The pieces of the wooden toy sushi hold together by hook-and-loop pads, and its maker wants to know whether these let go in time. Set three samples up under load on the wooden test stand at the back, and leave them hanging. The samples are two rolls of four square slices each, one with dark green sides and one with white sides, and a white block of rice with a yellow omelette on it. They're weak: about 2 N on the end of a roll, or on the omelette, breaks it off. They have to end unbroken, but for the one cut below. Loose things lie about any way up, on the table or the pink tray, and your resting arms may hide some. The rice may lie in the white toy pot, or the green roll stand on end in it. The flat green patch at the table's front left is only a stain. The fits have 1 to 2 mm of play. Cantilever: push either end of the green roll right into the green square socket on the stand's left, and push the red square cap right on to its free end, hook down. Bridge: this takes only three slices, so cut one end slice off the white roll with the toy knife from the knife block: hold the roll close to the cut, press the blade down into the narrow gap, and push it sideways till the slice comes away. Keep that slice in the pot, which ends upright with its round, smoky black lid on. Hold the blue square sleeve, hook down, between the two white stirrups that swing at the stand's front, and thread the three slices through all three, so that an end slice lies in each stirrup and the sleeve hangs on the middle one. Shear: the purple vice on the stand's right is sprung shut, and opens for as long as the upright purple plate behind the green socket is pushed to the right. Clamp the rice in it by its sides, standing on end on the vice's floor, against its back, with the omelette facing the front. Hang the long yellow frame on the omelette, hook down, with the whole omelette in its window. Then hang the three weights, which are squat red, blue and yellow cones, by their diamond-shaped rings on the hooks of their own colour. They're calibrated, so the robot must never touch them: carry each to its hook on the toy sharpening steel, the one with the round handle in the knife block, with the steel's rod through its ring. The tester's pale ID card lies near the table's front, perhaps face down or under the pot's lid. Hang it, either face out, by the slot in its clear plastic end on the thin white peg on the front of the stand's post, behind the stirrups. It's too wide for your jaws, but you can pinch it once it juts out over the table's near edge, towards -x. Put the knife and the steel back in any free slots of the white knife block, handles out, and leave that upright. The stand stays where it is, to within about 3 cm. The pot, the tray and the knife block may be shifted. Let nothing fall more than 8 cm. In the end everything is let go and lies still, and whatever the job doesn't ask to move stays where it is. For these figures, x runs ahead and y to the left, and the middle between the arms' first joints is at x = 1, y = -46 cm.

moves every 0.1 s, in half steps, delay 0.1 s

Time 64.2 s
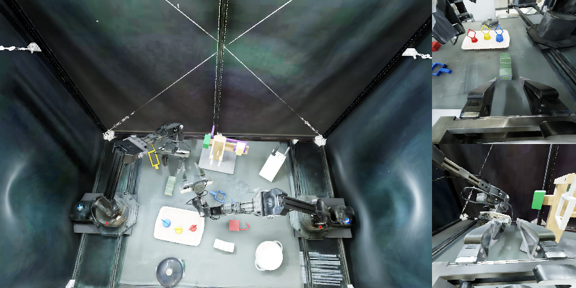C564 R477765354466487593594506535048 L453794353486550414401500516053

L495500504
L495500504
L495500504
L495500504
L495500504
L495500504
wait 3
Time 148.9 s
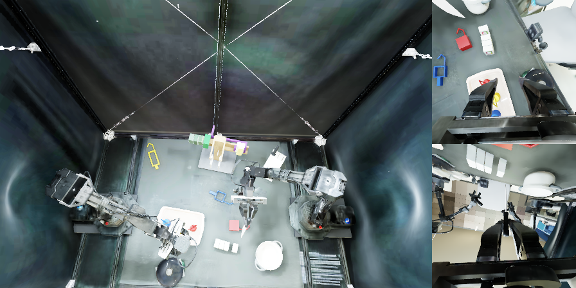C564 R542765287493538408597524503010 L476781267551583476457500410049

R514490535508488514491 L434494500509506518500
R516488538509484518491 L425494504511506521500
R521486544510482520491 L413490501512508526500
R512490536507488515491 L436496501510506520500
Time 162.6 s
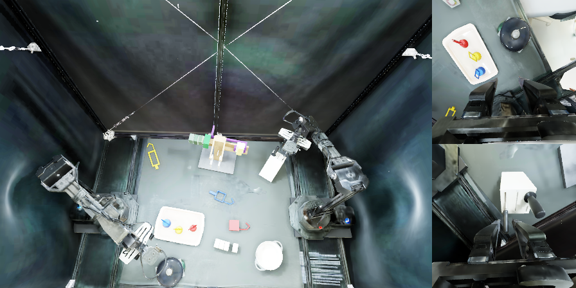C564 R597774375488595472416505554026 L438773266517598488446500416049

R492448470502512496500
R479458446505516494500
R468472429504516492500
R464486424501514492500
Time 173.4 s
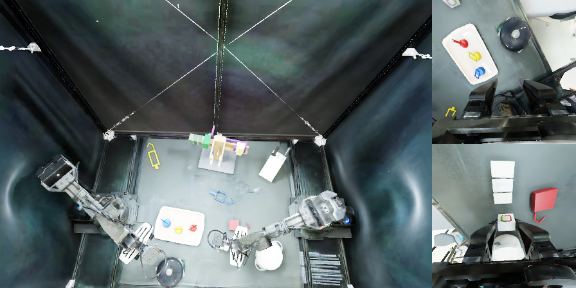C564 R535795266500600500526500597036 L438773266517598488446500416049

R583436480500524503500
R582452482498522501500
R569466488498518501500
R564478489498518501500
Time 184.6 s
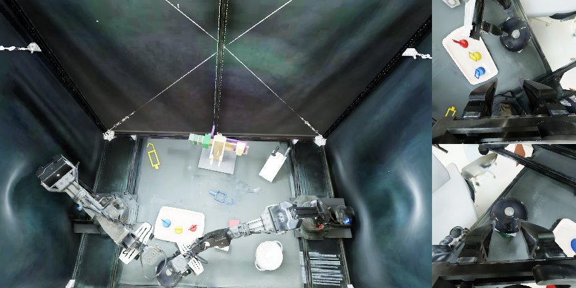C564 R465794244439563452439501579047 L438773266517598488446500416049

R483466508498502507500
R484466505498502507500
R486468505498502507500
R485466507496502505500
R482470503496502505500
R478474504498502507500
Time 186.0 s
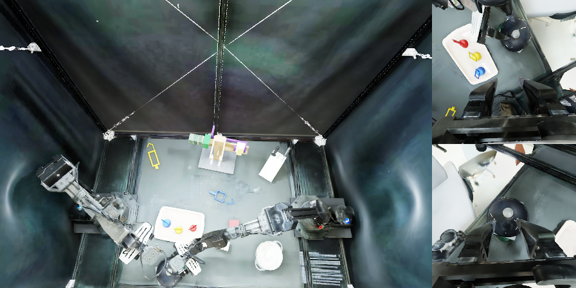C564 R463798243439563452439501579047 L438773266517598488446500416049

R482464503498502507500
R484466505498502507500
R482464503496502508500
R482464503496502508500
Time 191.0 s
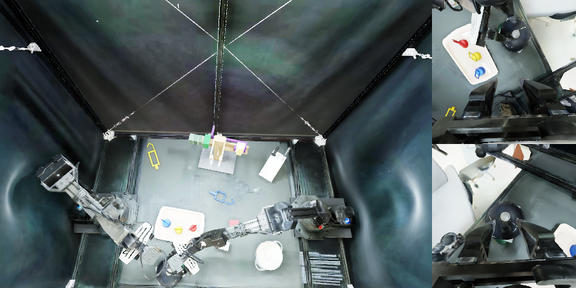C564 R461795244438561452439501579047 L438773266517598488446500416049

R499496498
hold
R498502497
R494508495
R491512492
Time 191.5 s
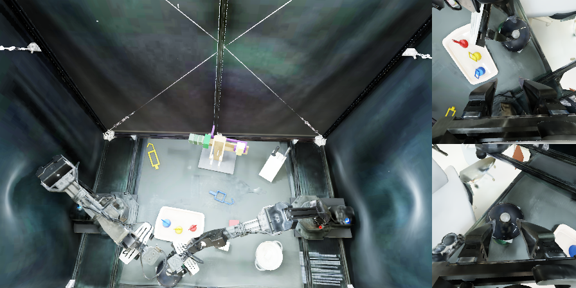C564 R460794243437561451439500579047 L438773266517598488446500416049

R491520489
R494536489
R497542490
R501540492
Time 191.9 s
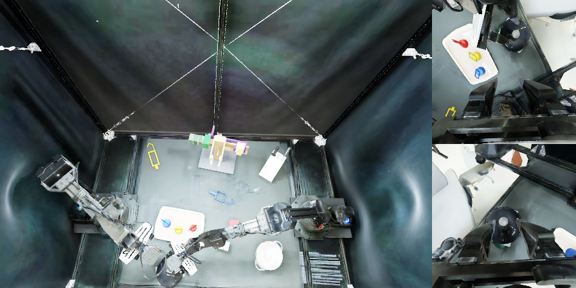C564 R458792243436559452440500580047 L438773266517598488446500416049

R500540490
R499540488
R500538487
R502538486
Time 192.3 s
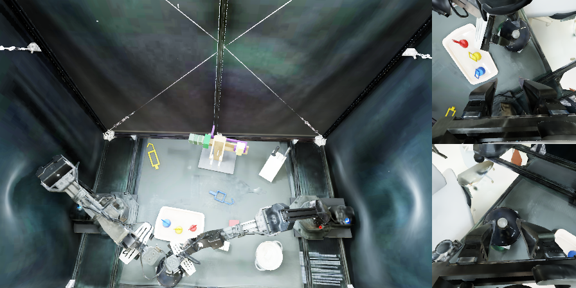C564 R456794243436559452440500580047 L438773266517598488446500416049

R501538484
R503538485
R506534485
R507530487
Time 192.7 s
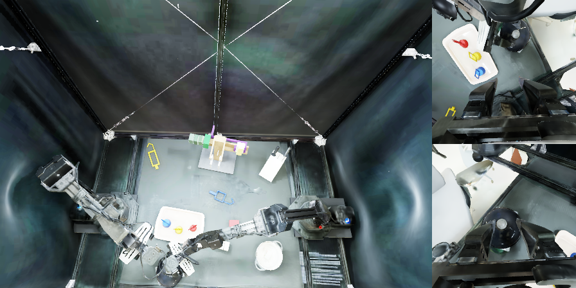C564 R455795243435559452440500580047 L438773266517598488446500416049

R510530487
R507522490
R507520492
R505518494
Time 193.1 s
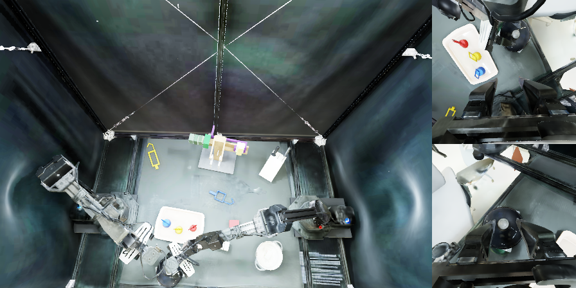C564 R456797242436560452440500580047 L438773266517598488446500416049

R505520494
R505518494
R505518494
R505518494
R505518494
R505518494
R504514495
R502508499
hold
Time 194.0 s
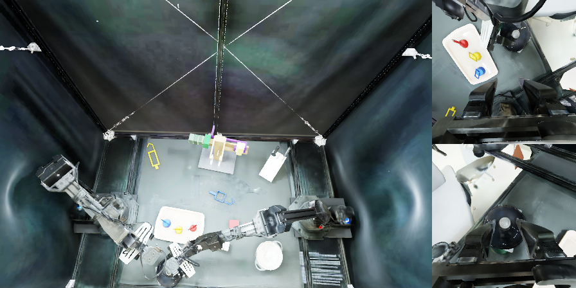C564 R456799241437561452439500579047 L438773266517598488446500416049

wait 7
R500500500500500500494
R500500500500500500494
R500500500500500500488
R500500500500500500488
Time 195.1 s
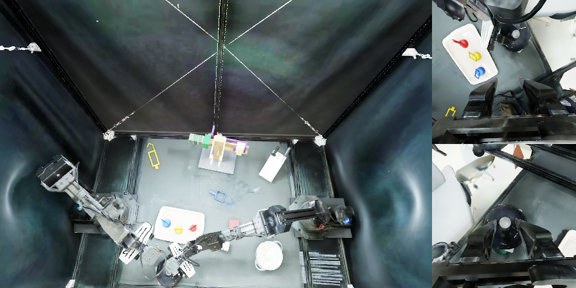C564 R456799241437561452439501580040 L438773266517598488446500416049

R500500500500500500488
R500500500500500500488
R500500500500500500488
R500500500500500500488
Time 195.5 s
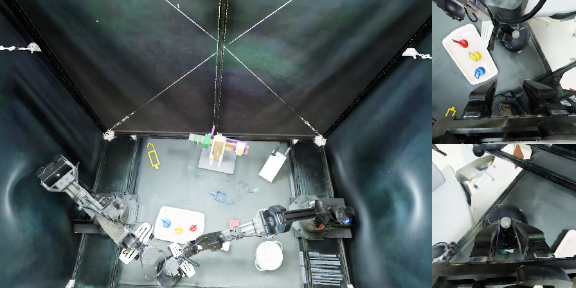C564 R456799241437561452439501580025 L438773266517598488446500416049

R500500500500500500494
R500500500500500500494
R500480500500500500494
R500460500500500500504
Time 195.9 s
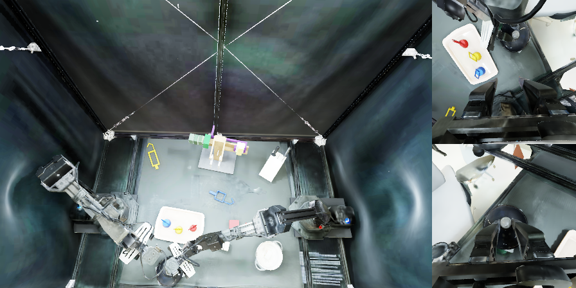C564 R456799241437561452439501580024 L438773266517598488446500416049

R503444500
R504428499
R518428501501494504500
R534440504501490502500
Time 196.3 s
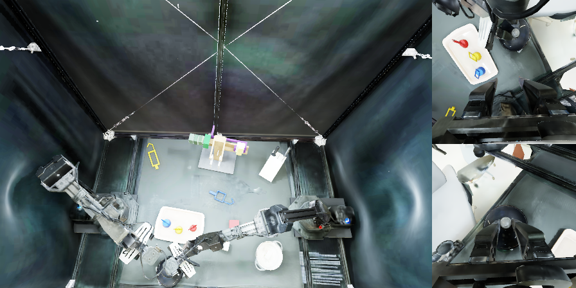C564 R457795241439562452439501579024 L438773266517598488446500416049

R549456508502486499500
R556466510502486499500
R561468514500486497500
R563468520500486497500
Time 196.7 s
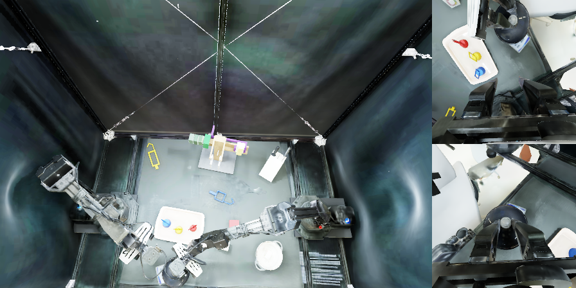C564 R466790240444564447432501573024 L438773266517598488446500416049

R571470521500484497500
R579470520500482497500
R583472520500482497500
R586474520500482497500
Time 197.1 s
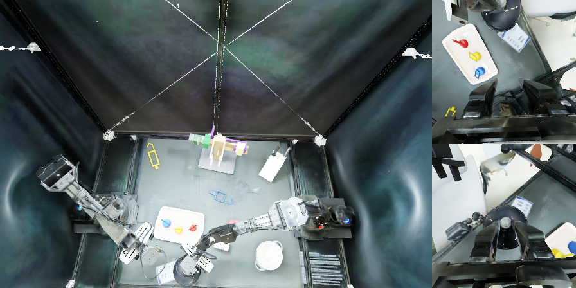C564 R478787242451565442424501565024 L438773266517598488446500416049

R575478518500484497500
R577480519498484497500
R582484518498484497500
R589484520498482497500
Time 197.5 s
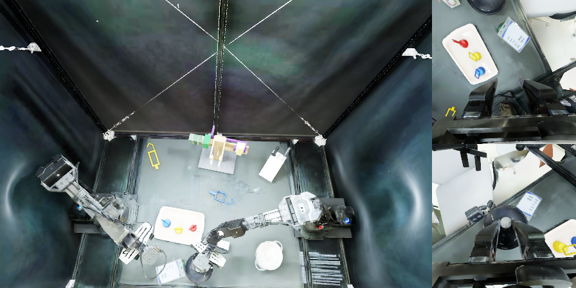C564 R491784244459566437417501556024 L438773266517598488446500416049

R561486517499488498500
R562490515499488498500
R572492515499486498500
R587490519498482497500
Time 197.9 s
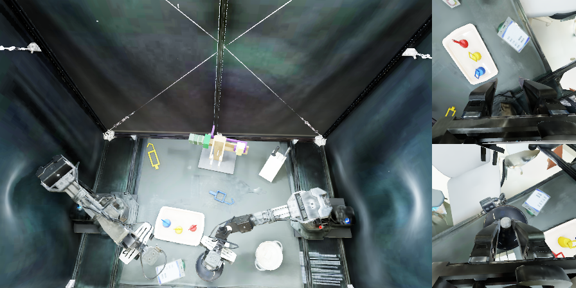C564 R503782246465566434412501547024 L438773266517598488446500416049

R565492516498488497500
R567494515498488497500
R577496514498486497500
R589494517498482497500
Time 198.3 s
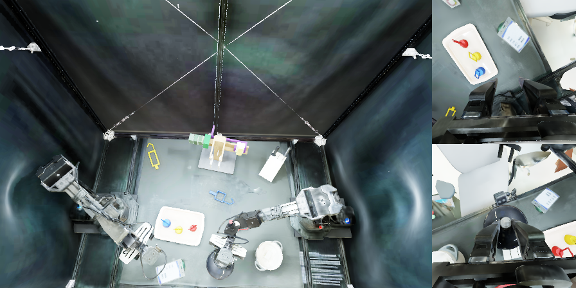C564 R514781248471566430408501539024 L438773266517598488446500416049

R567498515498488497500
R569500515498488497500
R579500515498486497500
R591498516498482497500
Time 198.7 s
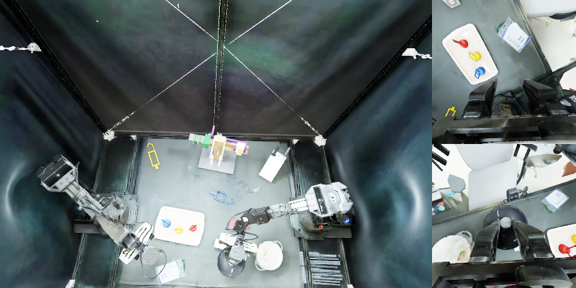C564 R526779249478565428405500530024 L438773266517598488446500416049

R568502513498488497500
R569504515498488497500
R581506514496486495500
R593504517496482495500
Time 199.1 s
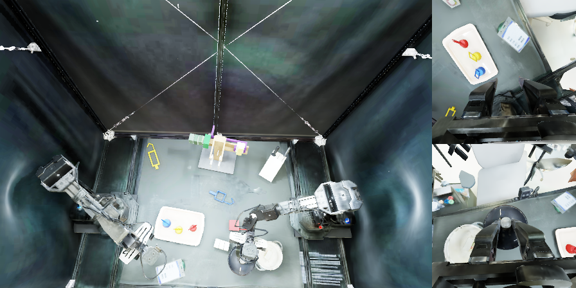C564 R537778251483564425402499521024 L438773266517598488446500416049

R568506513498488494500
R570506512498488494500
R577508512496486495500
R581506514496484495500
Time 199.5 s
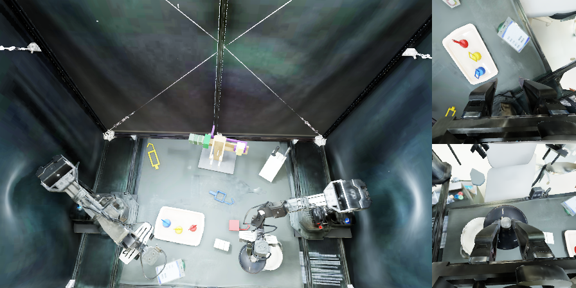C564 R549776253490563423401499512024 L438773266517598488446500416049

R559508511498490494500
R550510509498492494500
R550510507498492494500
R549510508498494494500
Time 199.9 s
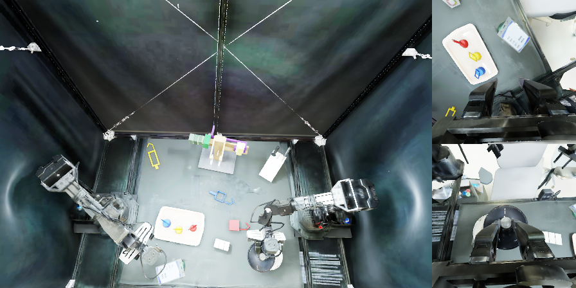C564 R557776254495563422400498505024 L438773266517598488446500416049

R543510507498494494500
R536512505498496494500
R532512506497496492500
R529512505500496493500
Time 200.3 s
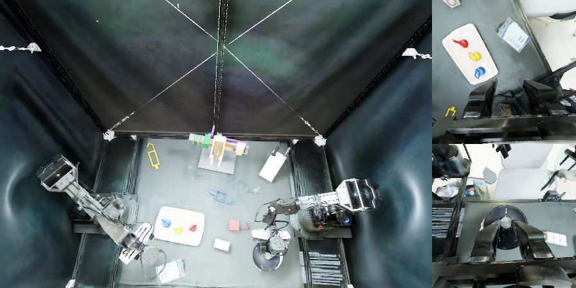C564 R563776255497562422400497502024 L438773266517598488446500416049

R529510505500496493500
R531512504498496491500
R534512504497496492500
R526512505497498492500
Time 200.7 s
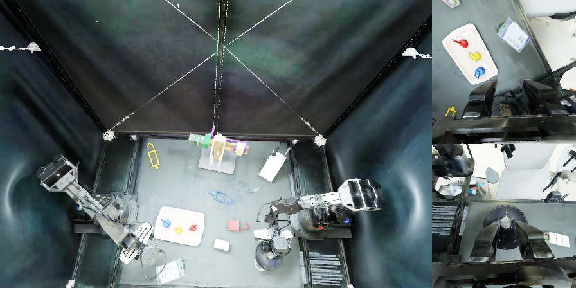C564 R565775255499562422400497499024 L438773266517598488446500416049

R520512503500500493500
R515512503498500491500
R514512502498500491500
R514512502498500491500
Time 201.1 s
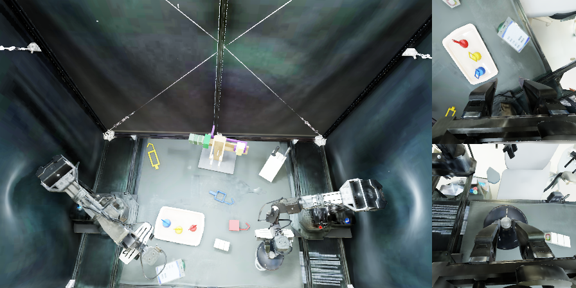C564 R567775256499562421400496498024 L438773266517598488446500416049

R514514502498500491500
R514514502498500491500
R514514502498500491500
R514514502498500491500
R514514502498500491500
R514514502498502491500
R514514502498502491500
R508510501500500493500
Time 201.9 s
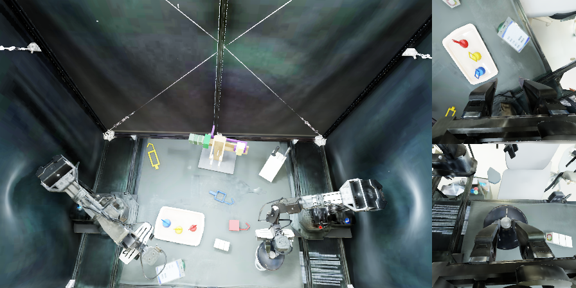C564 R567776256500562421400497498024 L438773266517598488446500416049

R507508500
R507508500
R507508500
R507508500
R507508500
R506506501
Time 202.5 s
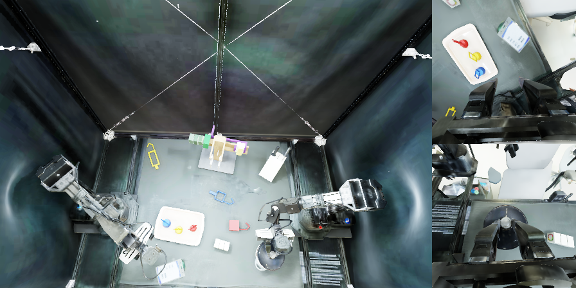C564 R568776256501562421400498498024 L438773266517598488446500416049

R506504501
R503504500
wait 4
R503516500 L516520485498494491495
R503528500502502499500 L533538467495488481495
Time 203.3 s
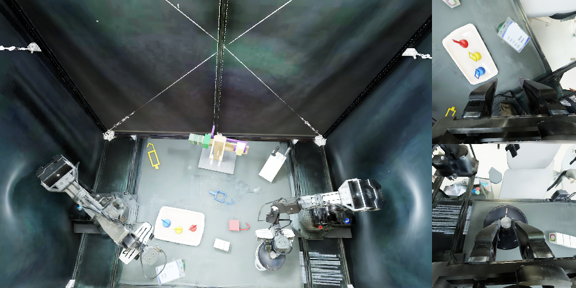C564 R568777256502562421400500498024 L439773266518598488446500416049

R501524502 L525536473499492486493
R502520499 L527540469499494483493
R502520499502500499500 L533550464497490480493
R502516499 L529546465495492481493
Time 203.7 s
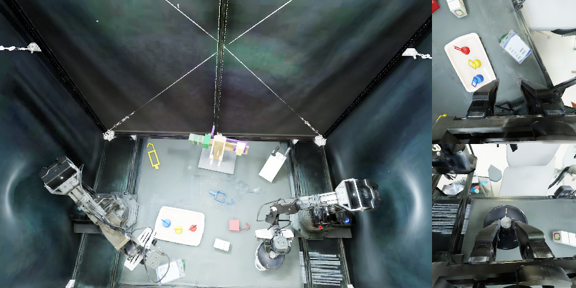C564 R568781256501562422400501499024 L444779260530595487454503411039

R500514497 L530546464495494481493
R500516497 L536552462494492479493
R503512498 L527542469497496482493
R503510498 L524538472496500485493
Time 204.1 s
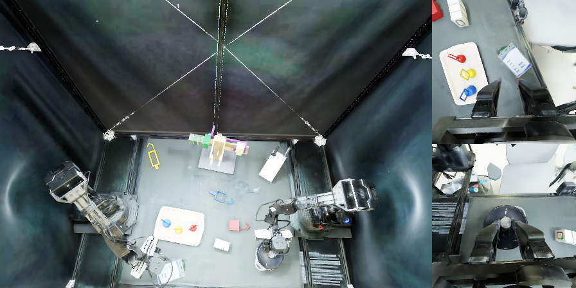C564 R568784256501563422400501499024 L451786253542590485461503408030

R503510498 L523536475495500486493
R503510498 L521534479496500488493
R503506498 L515530481497500490493
R503504498 L512526483497502492493
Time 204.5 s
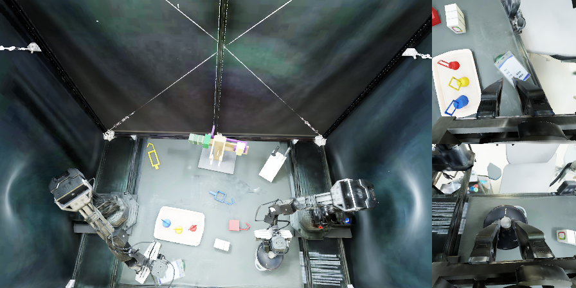C564 R568785256501562422400501500024 L455791248549585483464502407020

R504504499 L509524486498502494493
R504504499 L508520491499502496493
R504504499 L504514495500502497494
R504504499 L502512496500502497495
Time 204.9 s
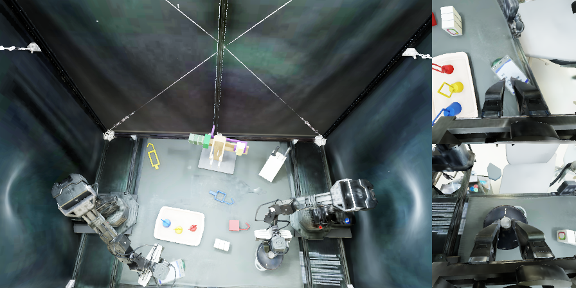C564 R568785256501562422400501500024 L458795245552583481465500406009

R504504499 L504512495499502498495
R504504499 L504514495499502498495
R503502498 L505514494
L503510498
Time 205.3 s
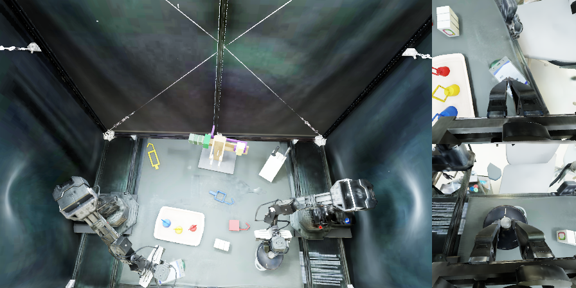C564 R568785256501562422400501499024 L459797243553582479465499407000

L502504499
L501500502500500497506
hold
hold
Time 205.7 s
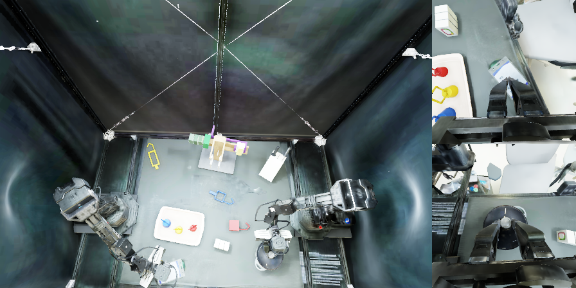C564 R568785256501562422400501499024 L459797243553582479465499406000

hold
L497502502
L497502502
L496502501
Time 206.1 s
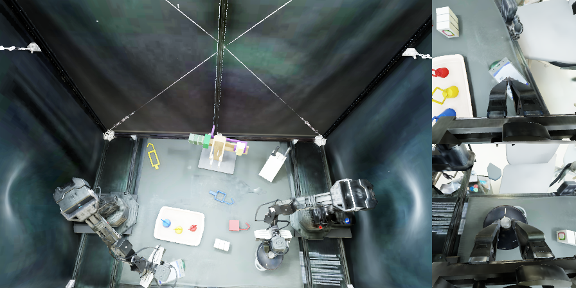C564 R568785256501562422400501499024 L459797243554582479464500407000

L496502501
L497502502
L497502502
L498502504
R503502500501498502515 L498502504
R503502500501498502515 L498502504
R502500499500498500510 L498502504
L498502504
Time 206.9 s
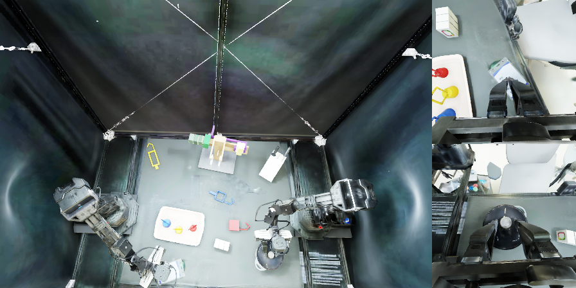C564 R568786256501563422400500499038 L459797243554582479464500407000

L498502504
hold
R500486510 L500516500
R500476520 L500528500
R497476520 L500526500
R489472521 L500520500
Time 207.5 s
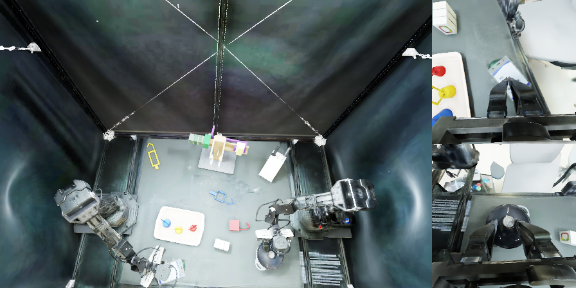C564 R570785257504563422400502496038 L459800243554582480465499406000

R486470518 L500518500
R486470518 L500518500
R485472517500504503500 L500514500
R484474515 L500512500
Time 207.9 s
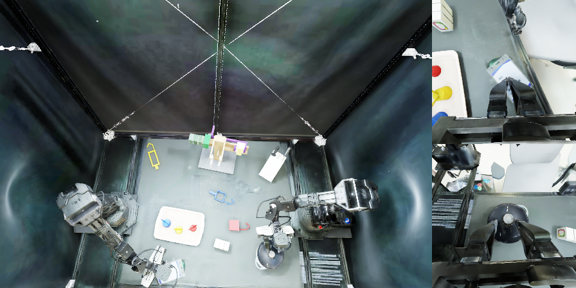C564 R571782260505563422400503496038 L459803243554582480465500406000

R485476514501504504500 L500512500
R485476514499504506500 L500512500
R484480509498504504500 L500512503
R483484508500506503500 L500512503
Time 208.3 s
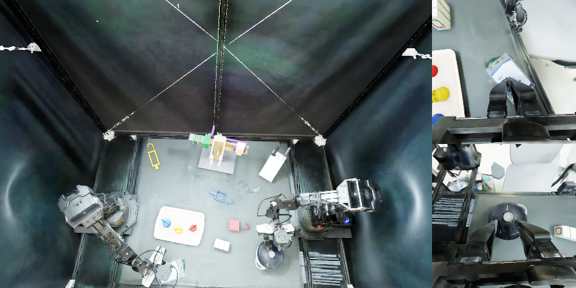C564 R571780262505563423400502496038 L459805243554582479465500406000

R486486505 L500510503
R485488504 L501506502
R485488504 L500506503
R487488503 L500504503
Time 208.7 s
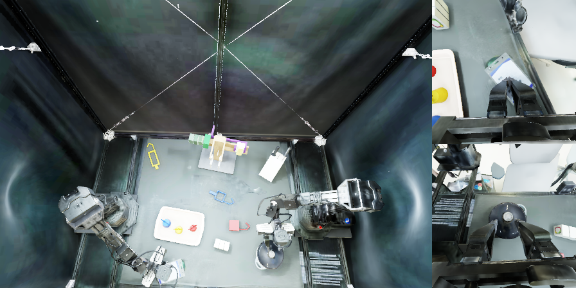C564 R570780262504563423400502496038 L459806243554582479464500407000

R485488504 L500504503
R485488504 L498504504
R485488504 L497504502
R485488504 L497504502
R485488504 L498504504
R487490503 L500504503
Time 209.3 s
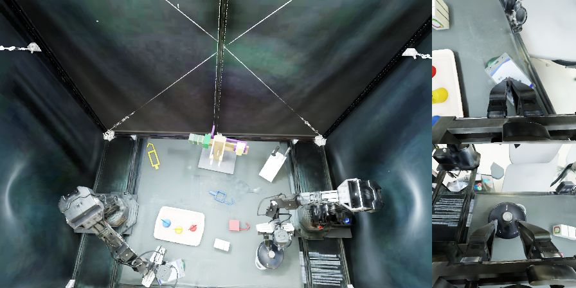C564 R570779262504563423400502497038 L459806243554582479464500407000

R493492500 L498504504
R497496500 L500504503
R497496500 L497504502
R497496500 L498504501
